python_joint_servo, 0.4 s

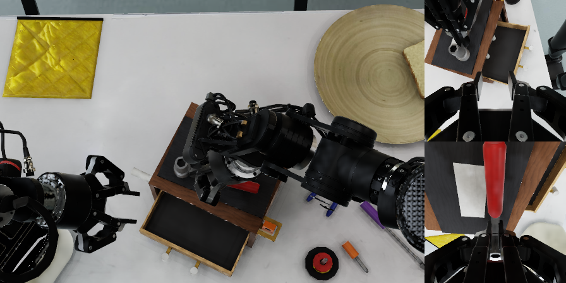R joints 100 -10 -26 71 -83 28 21, 403 18 171, 13 43 -90, -95 31 1, 11. L joints -99 53 32 -105 -55 1 28, 333 123 227, 12 -56 -82, -96 15 -25, 38. Camera 101 5 1175, 33 -1 -94, -3 -100 0
right.servo_j([1.741, -0.172, -0.453, 1.247, -1.453, 0.484, 0.375])
right.gripper.move(0.011)
left.servo_j([-1.722, 0.921, 0.551, -1.830, -0.956, 0.019, 0.486])
left.gripper.move(0.038)

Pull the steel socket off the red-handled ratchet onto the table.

right.servo_j([1.827, -0.214, -0.435, 1.426, -1.496, 0.463, 0.375])
right.gripper.move(0.000)
left.servo_j([-1.709, 0.969, 0.580, -1.873, -1.171, 0.021, 0.461])
